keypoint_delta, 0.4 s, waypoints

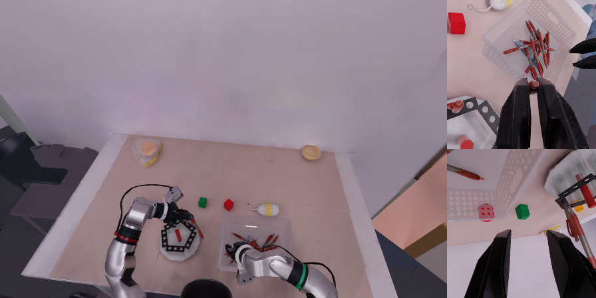R 36 819 315, -37 74 56, -92 -22 -31, 31. L -107 766 397, 83 54 11, 41 -48 -78, 7. Camera 991, 1 73 69, 100 -1 0

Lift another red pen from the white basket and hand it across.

R522506526531544429522529478 L466475506459545545461526535
